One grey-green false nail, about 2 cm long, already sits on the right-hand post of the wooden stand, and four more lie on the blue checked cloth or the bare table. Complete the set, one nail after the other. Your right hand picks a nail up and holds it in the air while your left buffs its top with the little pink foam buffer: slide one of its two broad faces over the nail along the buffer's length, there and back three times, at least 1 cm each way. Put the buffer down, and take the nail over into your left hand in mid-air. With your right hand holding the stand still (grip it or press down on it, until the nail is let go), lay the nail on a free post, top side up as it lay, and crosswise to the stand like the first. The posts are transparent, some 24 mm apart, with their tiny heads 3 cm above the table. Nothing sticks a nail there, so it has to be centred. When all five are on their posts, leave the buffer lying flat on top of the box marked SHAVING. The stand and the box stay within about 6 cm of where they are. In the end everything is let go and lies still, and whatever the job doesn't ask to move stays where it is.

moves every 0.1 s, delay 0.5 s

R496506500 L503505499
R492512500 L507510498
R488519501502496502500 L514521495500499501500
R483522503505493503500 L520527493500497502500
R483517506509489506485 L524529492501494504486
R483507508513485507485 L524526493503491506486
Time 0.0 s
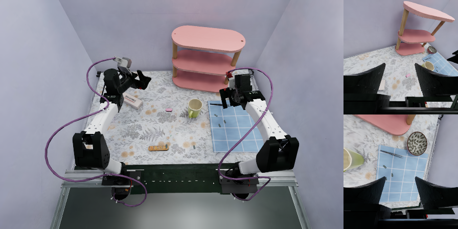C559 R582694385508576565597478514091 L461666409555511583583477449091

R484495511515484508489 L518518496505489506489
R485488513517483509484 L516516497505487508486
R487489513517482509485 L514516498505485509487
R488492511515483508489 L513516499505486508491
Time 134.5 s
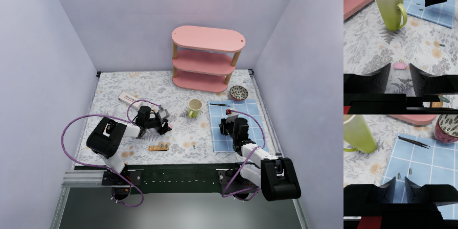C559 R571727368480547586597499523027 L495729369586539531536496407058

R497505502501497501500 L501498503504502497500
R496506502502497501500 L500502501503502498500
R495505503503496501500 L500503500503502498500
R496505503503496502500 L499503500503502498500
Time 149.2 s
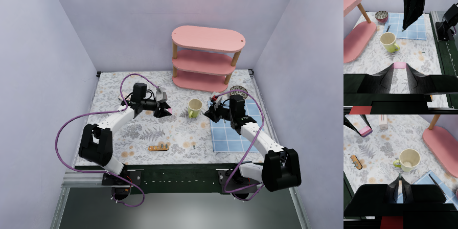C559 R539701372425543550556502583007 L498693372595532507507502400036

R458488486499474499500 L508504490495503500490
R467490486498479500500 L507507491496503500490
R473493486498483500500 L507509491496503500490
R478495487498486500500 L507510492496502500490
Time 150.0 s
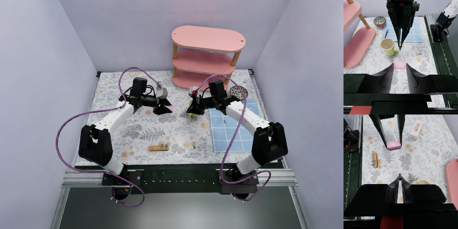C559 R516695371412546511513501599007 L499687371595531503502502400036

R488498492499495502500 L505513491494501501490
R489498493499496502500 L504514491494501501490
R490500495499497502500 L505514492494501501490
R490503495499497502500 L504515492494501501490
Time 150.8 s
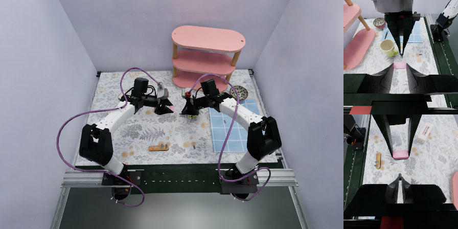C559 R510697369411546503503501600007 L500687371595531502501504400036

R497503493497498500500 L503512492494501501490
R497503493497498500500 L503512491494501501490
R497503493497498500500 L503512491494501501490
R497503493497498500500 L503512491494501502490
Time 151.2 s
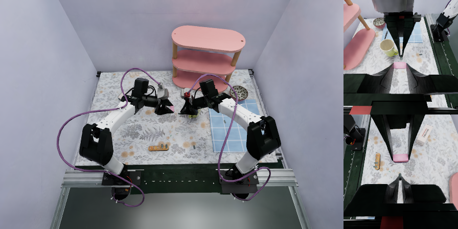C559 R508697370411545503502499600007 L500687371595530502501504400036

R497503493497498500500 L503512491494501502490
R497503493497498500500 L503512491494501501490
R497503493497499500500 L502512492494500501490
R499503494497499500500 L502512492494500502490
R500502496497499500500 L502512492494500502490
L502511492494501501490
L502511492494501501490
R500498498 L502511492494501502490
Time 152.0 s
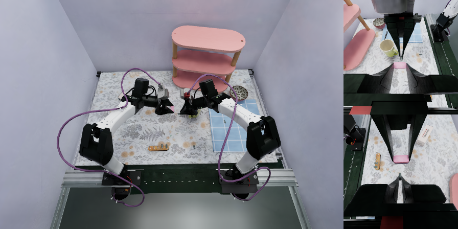C559 R508697369411545502502499600007 L501688371595530502501504400036

R500497498 L502511492494501502490
R500497498 L502511492494500501490
R500498499 L502511492494500501490
R500497499 L502510492494501501490
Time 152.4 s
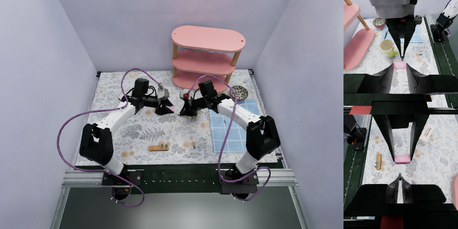C559 R507698369411546501502501600007 L501688371595530502501504400036

R500497499 L502510492494501502490
R500497499 L502510492495501502490
R500497499 L502510492495501501490
R500497499 L502510492495501501490
R500497499 L502510492495501501490
R500497500 L502510492495501502490
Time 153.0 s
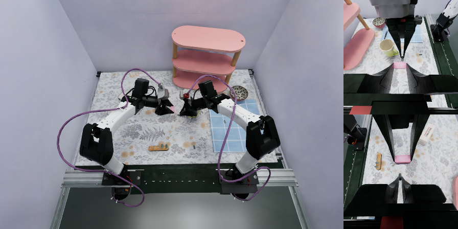C559 R507698368411546501501501600007 L501688371595530502501503400036

R500497501 L502510492495501502490
R500496501 L502509493495501501490
R500496502 L501509493495500501490
R500497502 L501509493495500501490
R500497502 L501509493495500501490
R500497502 L502508494496500501490
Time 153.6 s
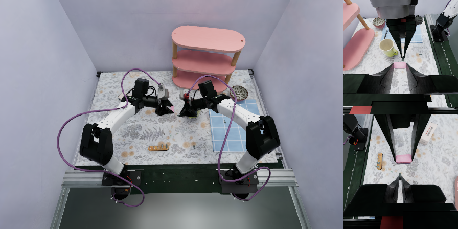C559 R507699368411546499501503600007 L501688371595530502501503400036

R500497502 L502507495496500501490
R500497502 L502506495497500501490
R500498502 L501504497
R500498502 L501504497
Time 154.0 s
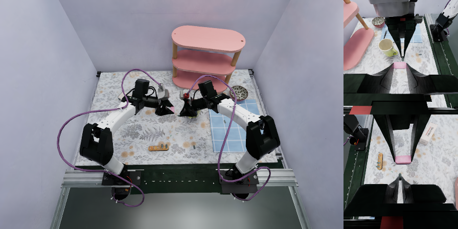C559 R507698367411545499501503600007 L501689370595531501501502400036

R500499501 L501504497
L501504497
R500500501 L503506497
R501501500500500500500 L505508497
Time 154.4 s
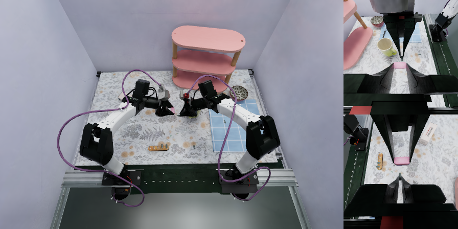C559 R507698368411545499501503600007 L501690370595531501501501400036

R501502500 L506508498
R501502500 L506507500
R501502500 L507508502
R501502500 L507510502
R501502500 L507512502
R501502499 L507512502
R500502499 L507511503
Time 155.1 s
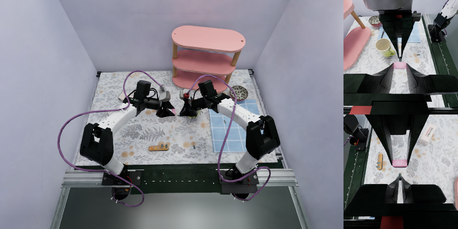C559 R507698368411545499500503600007 L502690368595531499499500400036

R500502499 L507510503
L506511503
R501502500 L504511503
R501502500 L502512503
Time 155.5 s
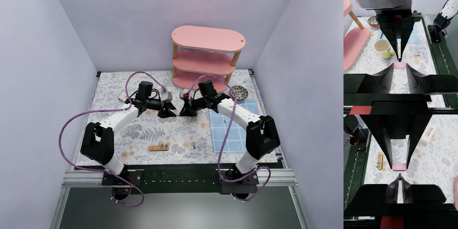C559 R507698368411545499500503600007 L504692368595530499499500400036

R501502500 L501511504
R501502499 L500510503
L500509503
R500502499 L500509503
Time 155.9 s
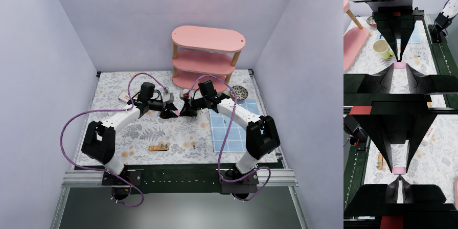C559 R507698368411545499500503600007 L507694368595530499499499400036

R500502499 L500508503
R500502499 L500507503
R501502500 L500506502
R501502500 L500505502
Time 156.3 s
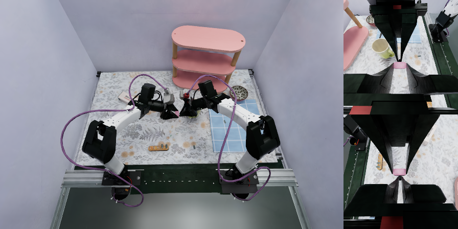C559 R507698368411545499500503600007 L507695368595530499499499400036

L500505502
R500502499 L500504501
R500502499 L500504501
R500502499 L500504501
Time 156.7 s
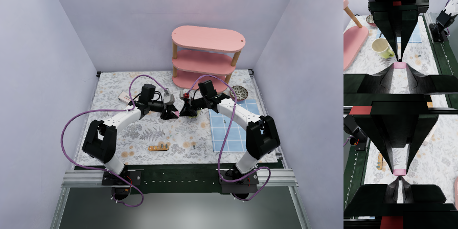C559 R507698368411545499500503600007 L507696368595530499499500400036

L500504501
R501502499 L500504501
R501502499 L500503501
L500503501
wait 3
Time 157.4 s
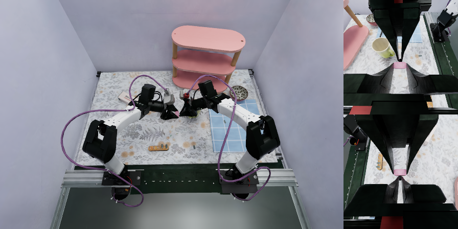C559 R507698368411545499500503600007 L507697368595531500500500400036

hold
hold
R499498501
R500499501 L500500498500501500490
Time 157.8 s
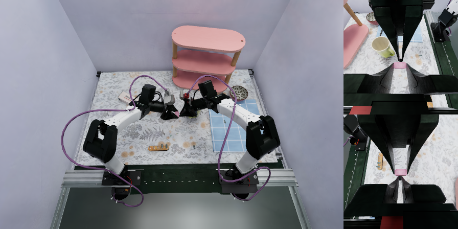C559 R507699367411545499500503600007 L507698369595532500501499400036

L500501497
L500501497
L500501497
L500500498
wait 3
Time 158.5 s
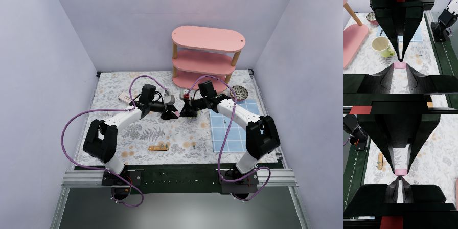C559 R507699367411545499500503600007 L507698368595532500501499400036

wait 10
L500500493500505499490
L500500487500508499490
L500500484500509499490
L500500484499509499490
L500500489498506499490
L500500493497503500490
L500500504496496502490
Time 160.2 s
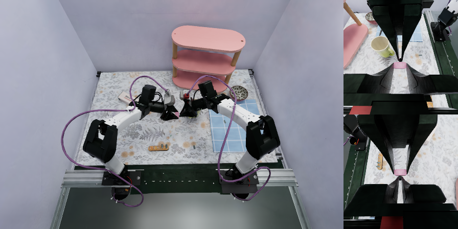C559 R507699367411545499500503600007 L507698368595532499499500400036

L500500514496490503490
L500500521497485504490
L500500527498481505490
L499500525499484504490
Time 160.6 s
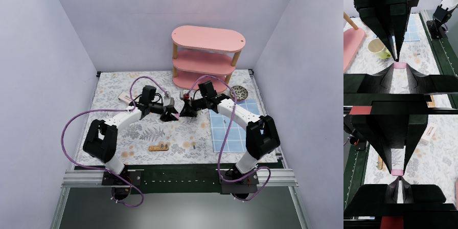C559 R507699367411545499500503600007 L507698365595530494493502400036

L498500521499487503490
L497500512500493502490
L497500505500498501490
L497500495500504500490
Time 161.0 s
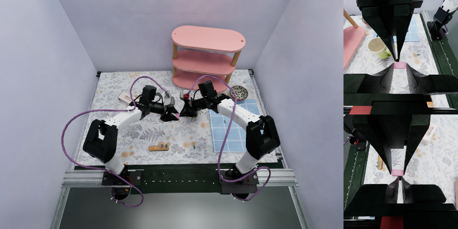C559 R508699367411545499500503600007 L508698367595532498498500400036

L497500486500510498490
L498500481499512498490
L497500479498512497490
L497500485497508498490
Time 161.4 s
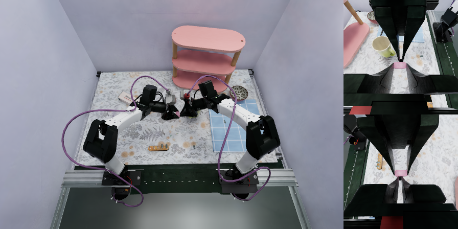C559 R508699368411545499501503600007 L508698369594533503503499400036

L497500489496505499490
L497500501497499501490
L497500510497493502490
L497500519496487503490
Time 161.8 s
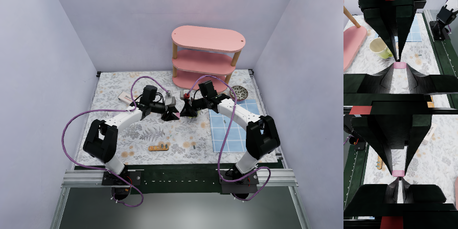C559 R508699368411546499501503600007 L508698366595531496495502400036

L497500527497482504490
L497500527498483504490
L497500524499485504490
L497500517499489503490
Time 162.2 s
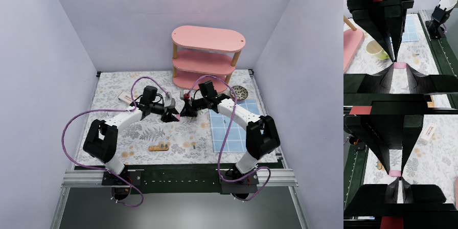C559 R508699368411546499501503600007 L508698364595530493492502400036

L497500512500493502490
L497500502500500501490
L497500493500506499490
L497500485500510498490
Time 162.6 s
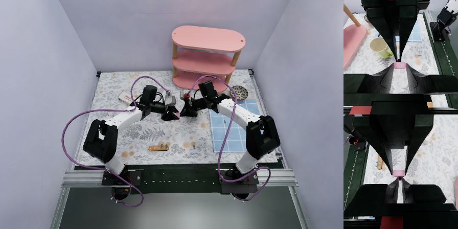C559 R508699368411545499501503600007 L508698368595532501501499400036

L498500478499513497490
L497500482498511498490
L497500487497507499490
L497500496497502500490
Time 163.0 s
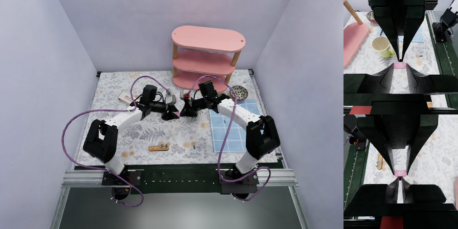C559 R508699368411545499501503600007 L508698369594533502502499400036

L497500504496497501490
L497500513496491502490
L497500522496485504490
L497500526497483504490
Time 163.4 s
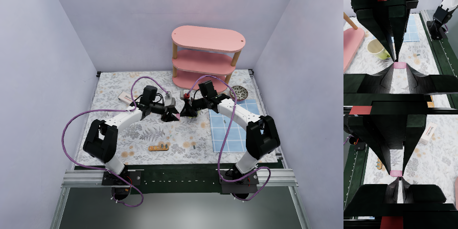C559 R508699368411545499501503600007 L508698364595530493492502400036

L497500528498482504490
L497500523499485504490
L497500519500489503490
L497500507500496501490
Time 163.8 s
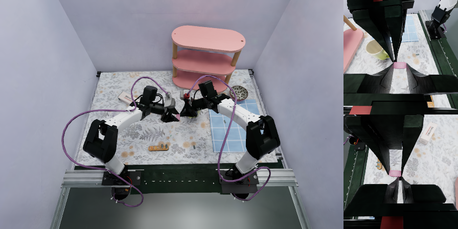C559 R508699368411545499501503600007 L508698365595531493493501400036

L497500500500501500490
L497500498500503500490
L498500493500505499490
L498500490499507499490
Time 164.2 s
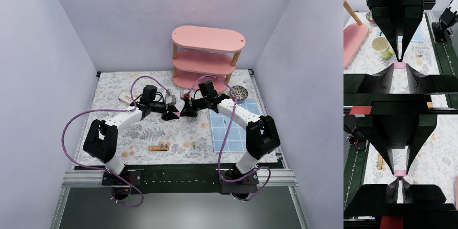C559 R508699368411545499501503600007 L508698369594533502502499400036

L498500488498507499490
L497500487498508499490
L497500487497507499490
L497499492497504499490
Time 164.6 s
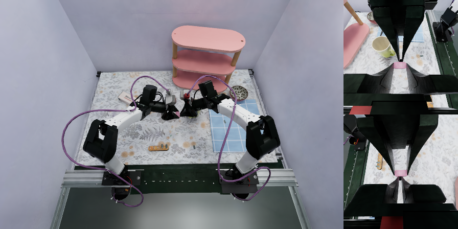C559 R508699368411545499501503600007 L508698369595533502502500400036

L497499498496501500490
L497499500496499500490
L497499501496499500490
L497499501496499500490
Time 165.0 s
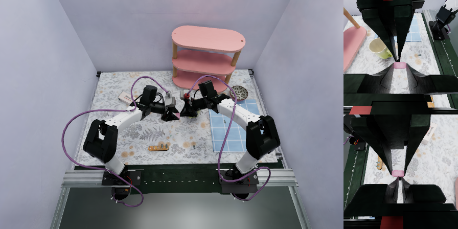C559 R508699367411546499501503600007 L508698366595531496495502400036

L497499501497499500490
L497499501497499500490
L497499501497499500490
L497499501497499500490
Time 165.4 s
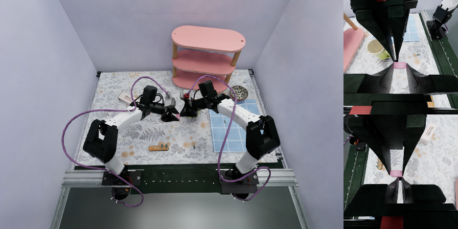C559 R508699367411546499501503600007 L508698365595531494493502400036

L497499501497499500490
L497499501497499500490
L497499501497499500490
L498499501
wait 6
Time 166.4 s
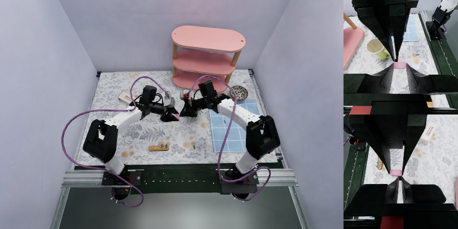C559 R508699367411546499501503600007 L507698365595530494493500400036

hold
hold
hold
hold
hold
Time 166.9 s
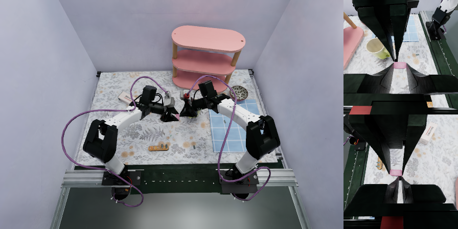C559 R508699367411546499501503600007 L507698365595530494494499400036

hold
L500499502
hold
L499496502
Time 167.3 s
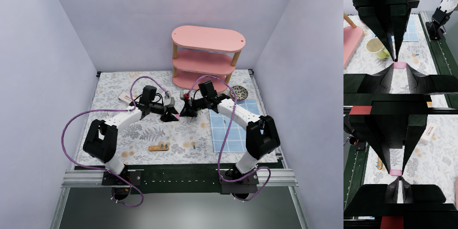C559 R508699367411545499501503600007 L507698365595531494494499400036

L498493501
L492489501
L487484501
L481484500
L479483498504502498490
L478497498505501498490
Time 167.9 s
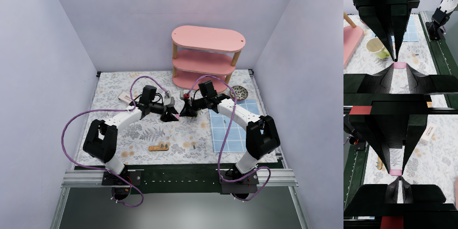C559 R508699368411545499501503600007 L507698365595531494494498400036

L478510499505498498490
L484526501505494499490
L490538500505490500490
L499540505507486500490
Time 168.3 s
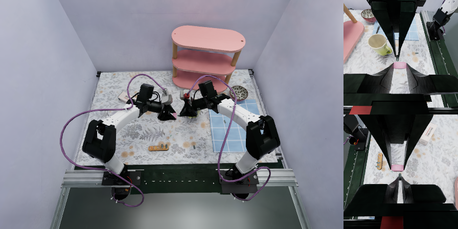C559 R508699368411545499501503600007 L503697367594533496498494400036

L502538513508481500490
L505520516510485500490
L507518519511484499490
L507522520510483500490
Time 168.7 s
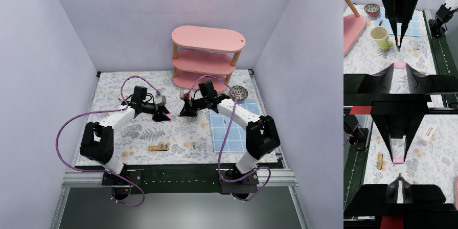C559 R508699368411545499501503600007 L496702366594533500502492400036

L505525514507485500490
L504529511505487501490
L503523513507488500490
L504520512508491499490
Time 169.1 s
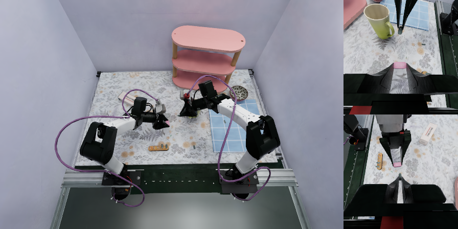C559 R508699368411545499501503600007 L494715366592536512516491402036

L503520508507494499490
L503513507506496499490
L503507506507497499490
L503502504507498499490
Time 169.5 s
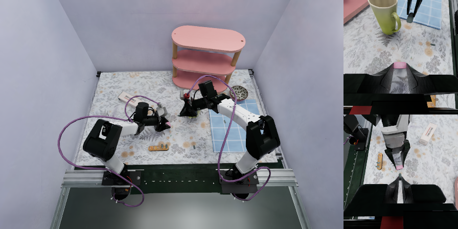C559 R508699368411545499501503600007 L495724368590538524528493404036

L503501502506499499490
L503501501505499499523
L503501500504499500523
L502502499504499500520
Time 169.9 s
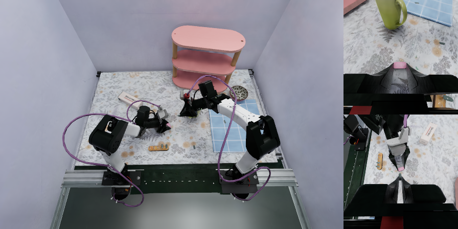C559 R508699368411545499501503600007 L495731369588538529533494406036

L502502499504499500500
L502502499504500500500
L502502499503500500500
L502502499503500500500
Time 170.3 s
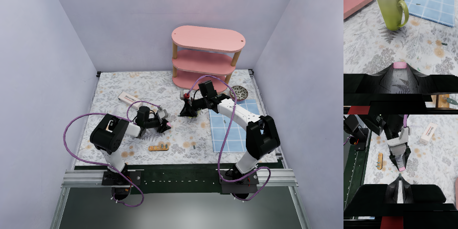C559 R508699367411545499501503600007 L495731370588536530534496406047

L500495499503500500500
L498487499503500500500
L497472498503502500495
L497455498504505500495
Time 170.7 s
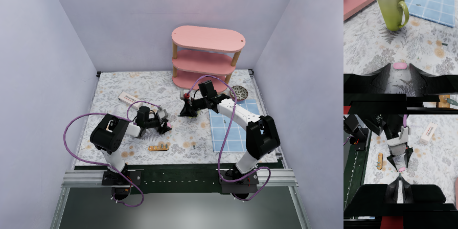C559 R508699367411545499501503600007 L495731370588536531534496406058

L500439501506510499480
L504434501506515499483
L509438494503519500474
L512445487500521501485
L514450483498522502490
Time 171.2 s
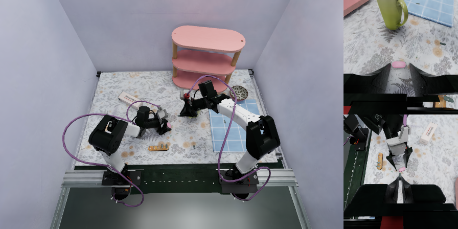C559 R508699367411545499501503600007 L494727369588538529534494406054

L516450482499522502500
L517458481499519501500
L519470481498516501500
L517495481496512502500
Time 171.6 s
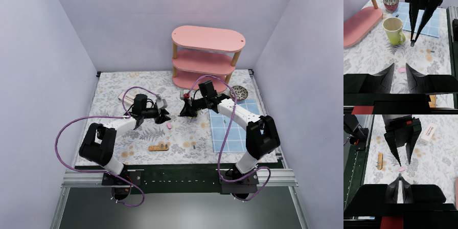C559 R508699367411545499501503600007 L497705373592534521522499403024

L515510485496509502500
L512515490498506501500
L510511494501504500500
L509510495502504499500
